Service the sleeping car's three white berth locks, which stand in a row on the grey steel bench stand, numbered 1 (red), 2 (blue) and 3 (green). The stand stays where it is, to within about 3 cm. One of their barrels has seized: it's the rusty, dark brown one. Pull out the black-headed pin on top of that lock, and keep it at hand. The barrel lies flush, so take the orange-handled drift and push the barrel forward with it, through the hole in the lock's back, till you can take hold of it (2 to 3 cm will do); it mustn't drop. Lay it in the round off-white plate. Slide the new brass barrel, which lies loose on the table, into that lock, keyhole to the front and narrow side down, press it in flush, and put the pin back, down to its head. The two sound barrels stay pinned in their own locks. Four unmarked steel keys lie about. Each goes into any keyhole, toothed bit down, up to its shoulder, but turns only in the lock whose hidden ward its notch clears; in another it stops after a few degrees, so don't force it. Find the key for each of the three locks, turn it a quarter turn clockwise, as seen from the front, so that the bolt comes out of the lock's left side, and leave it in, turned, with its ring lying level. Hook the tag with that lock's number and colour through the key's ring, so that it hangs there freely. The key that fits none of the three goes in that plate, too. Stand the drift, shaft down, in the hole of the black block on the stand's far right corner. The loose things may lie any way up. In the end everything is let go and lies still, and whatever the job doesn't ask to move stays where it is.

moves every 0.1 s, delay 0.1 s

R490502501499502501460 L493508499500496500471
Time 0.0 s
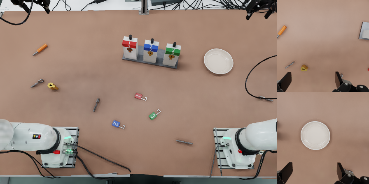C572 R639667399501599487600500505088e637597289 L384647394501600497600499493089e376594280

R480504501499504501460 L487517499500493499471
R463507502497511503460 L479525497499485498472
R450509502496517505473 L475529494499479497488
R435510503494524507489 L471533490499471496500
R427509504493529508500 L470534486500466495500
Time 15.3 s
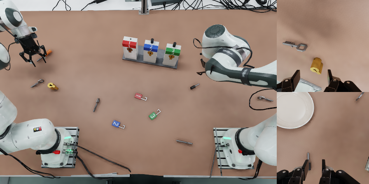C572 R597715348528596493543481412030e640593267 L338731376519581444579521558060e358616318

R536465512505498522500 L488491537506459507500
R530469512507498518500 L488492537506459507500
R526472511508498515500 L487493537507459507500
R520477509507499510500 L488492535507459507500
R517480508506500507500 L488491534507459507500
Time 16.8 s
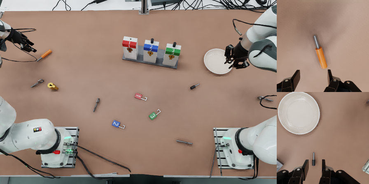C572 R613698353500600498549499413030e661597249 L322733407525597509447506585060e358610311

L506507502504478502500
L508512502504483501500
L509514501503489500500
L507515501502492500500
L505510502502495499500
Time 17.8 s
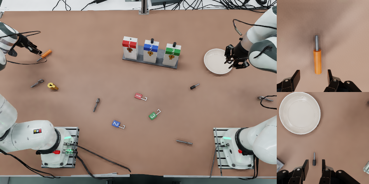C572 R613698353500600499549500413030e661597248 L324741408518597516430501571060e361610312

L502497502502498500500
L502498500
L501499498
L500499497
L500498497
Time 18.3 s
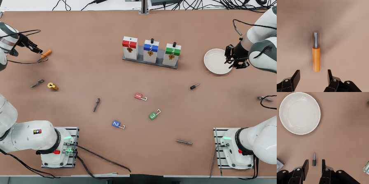C572 R613698353500600500549500413030e661597248 L325741410518597518428500570060e361610312

L500498497
L500497498
L501497499
L501497499
L501497499
L501498499
hold
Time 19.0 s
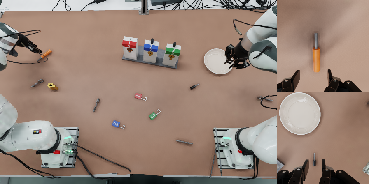C572 R613698354500600500550500413030e661597248 L324740409518597519428500570060e362610312

hold
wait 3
L500510501
L500520503
L500531504
L499541507
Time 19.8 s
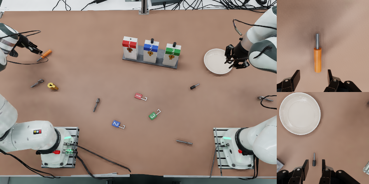C572 R613698354500600500549500413030e661597248 L325741408518597519429500570060e362610312

L499545509
L498545510
L497538511
L495531512
L494522513
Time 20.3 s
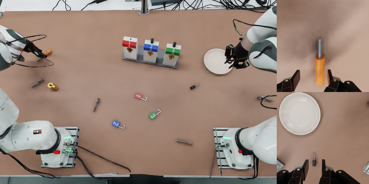C572 R613698354500600500549500413030e661597248 L326754407517597518429500570060e361615317

L494517514
L494514514
L494513513
L495512513
L495512512
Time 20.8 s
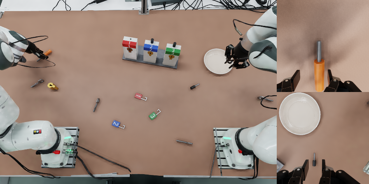C572 R613698354500600500549500413030e661597248 L326757408517597517429500570060e361617319

L495511512
L495511512
L495510512
L495510513
L495509511
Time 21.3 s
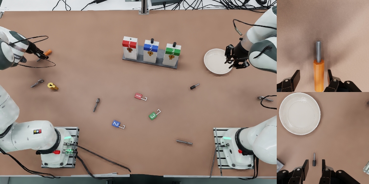C572 R613698354500600500549500413030e661597248 L326758408517597518429500570060e360618320

L496507508
L497504505
L499501502
L501498500
L502496499
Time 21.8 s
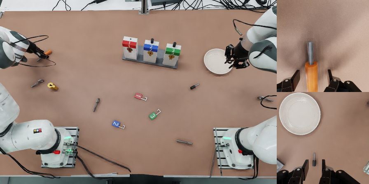C572 R613698354500600500549500413030e661597248 L325761411518597518428500570060e358621322

L502497498
L502497498
L502497497
L502497497
L502497497
L502497497
L502497497
L502497497
L502498497
L502499496
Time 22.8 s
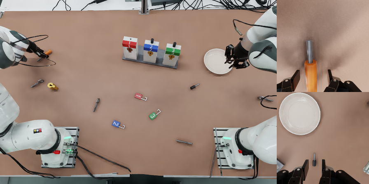C572 R613698354500600500549500413030e661597248 L325760412518597519429499570060e358620322

L502500496
L502500497
hold
hold
hold
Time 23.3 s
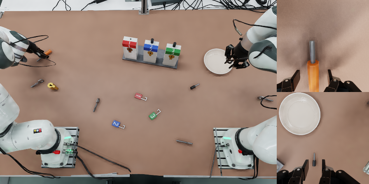C572 R613698354500600500549500413030e661597248 L325760411518597519429500570060e359620321

hold
L498500500500500500460
L498500500500500500460
L498500500500500500460
L498501500500500500460
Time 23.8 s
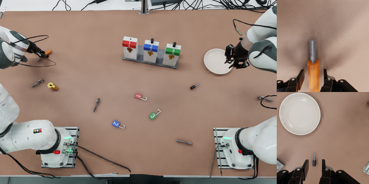C572 R613698354500600500549500413030e661597248 L325760411518597519429500570035e359620321

L498500500500500500473
L498501500500500500478
L499501500500500500478
L499501500500500500478
L500501501
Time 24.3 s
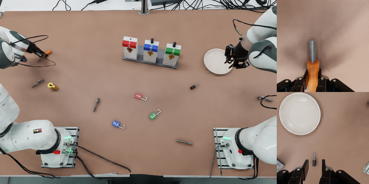C572 R613698354500600500549500413030e661597248 L325760411518597519429500570022e359619321

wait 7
L500490501
L500479501
L501466502500499499490
L502454503
L513443516498496494490
L522437526497493490490
L535436540495490486490
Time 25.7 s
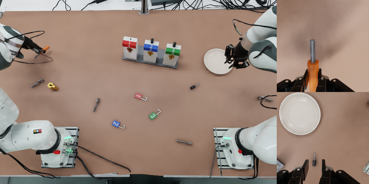C572 R613698354500600500549500413030e661597248 L327748414523595521427502569022e360616318

L542440549493489484490
L549448554492489483490
L554455557492489483490
L559464559492489483490
L563471561492489482490
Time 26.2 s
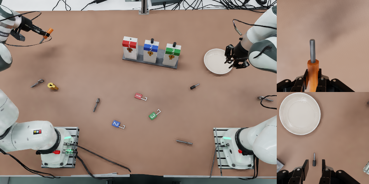C572 R613698354500600500549500413030e661597248 L347724430542589519423524559022e362614317

L567477560492490482490
L570480558492490481490
L573483554491490481490
L575485551491491481490
L579488545490491481490
